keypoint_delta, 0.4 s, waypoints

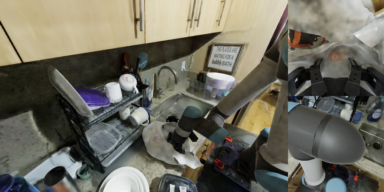R 140 626 409, -29 95 -8, 26 0 -97, 51. Camera 800, -1 51 86, 100 3 0

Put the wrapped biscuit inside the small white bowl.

R500500500502500490497500511
